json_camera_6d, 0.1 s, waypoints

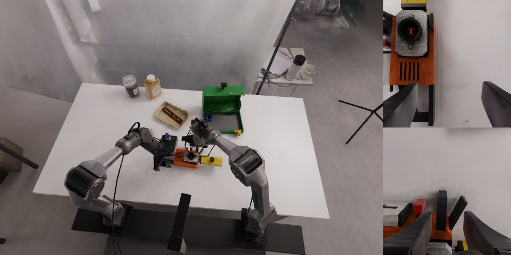R 37 89 1083, 1 41 91, 99 12 -7, 33. L -99 143 982, 45 52 73, -17 85 -50, 63. Camera 1059, 1 -51 -86
{"right": {"position": [0.037, 0.089, 1.083], "rotation": [0.133, -0.906, 0.401, 0.991, 0.116, -0.067], "gripper": 0.033}, "left": {"position": [-0.099, 0.143, 0.982], "rotation": [0.877, -0.100, -0.470, -0.170, 0.850, -0.498], "gripper": 0.063}}

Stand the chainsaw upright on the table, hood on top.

{"right": {"position": [0.030, 0.086, 1.090], "rotation": [0.152, -0.909, 0.388, 0.988, 0.134, -0.073], "gripper": 0.032}, "left": {"position": [-0.099, 0.143, 0.982], "rotation": [0.877, -0.095, -0.471, -0.174, 0.851, -0.496], "gripper": 0.063}}
